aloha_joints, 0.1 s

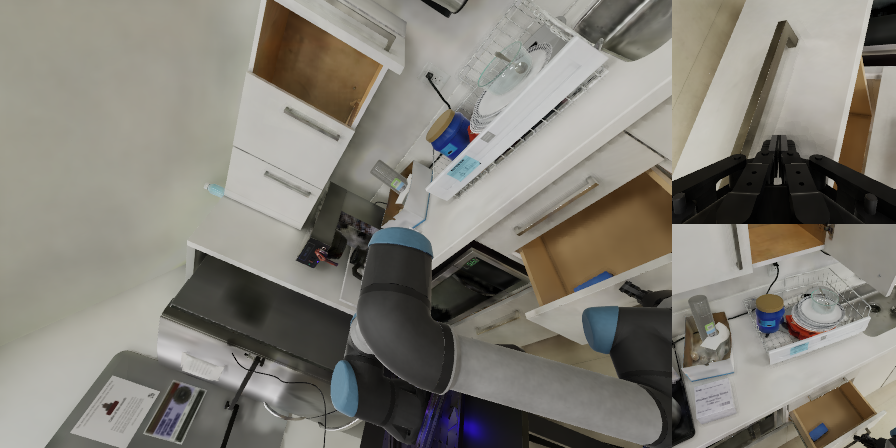R joints -260 -21 93 -122 -49 -232, 374 -423 -237, 57 59 -57, 40 41 82, 1. Camera -5 -777 551, 49 86 -16, 30 -34 -89
[-4.546, -0.366, 1.615, -2.121, -0.848, -4.042, 0.02]

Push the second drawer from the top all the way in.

[-4.503, -0.359, 1.605, -2.147, -0.822, -3.999, 0.00]
